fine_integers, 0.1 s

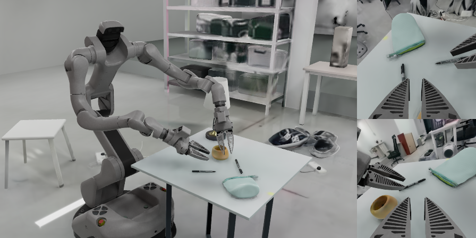R 604 131 86, 57 66 -50, 55 -75 -37, 34. L 648 246 83, 45 -27 -85, -75 -62 -21, 30. Base. Camera 1603 -1048 845, -67 66 -34, 70 71 0
60399,13080,8600,-22426,-4822,-10599,3387,64823,24555,8294,26687,-13453,8495,3026,0,0,0

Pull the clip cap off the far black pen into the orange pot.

60431,13341,8927,-22198,-4374,-10664,3592,65865,24359,7771,26697,-12839,8634,3210,-1,2,1
